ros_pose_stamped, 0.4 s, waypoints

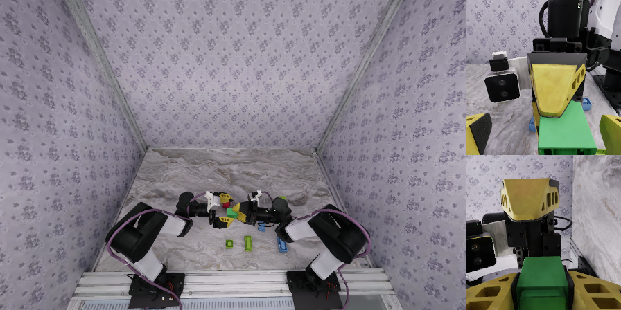R 225 6 158, 14 99 -3, -4 -2 -100, 31. L 230 18 166, 2 -100 -1, -100 -2 1, 81. Camera -119 37 875, 68 -3 -73, -2 -100 3
right_pose: {position: {x: 0.2250, y: 0.0060, z: 0.1583}, orientation: {x: -0.714, y: 0.065, z: -0.038, w: 0.696}}
right_gripper: {position: 0.0309}
left_pose: {position: {x: 0.2296, y: 0.0183, z: 0.1664}, orientation: {x: 0.510, y: -0.496, z: 0.498, w: 0.496}}
left_gripper: {position: 0.0814}

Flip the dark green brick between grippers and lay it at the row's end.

right_pose: {position: {x: 0.2242, y: 0.0061, z: 0.1645}, orientation: {x: -0.710, y: 0.059, z: -0.044, w: 0.701}}
right_gripper: {position: 0.0204}
left_pose: {position: {x: 0.2281, y: 0.0184, z: 0.1665}, orientation: {x: 0.511, y: -0.494, z: 0.499, w: 0.495}}
left_gripper: {position: 0.0745}
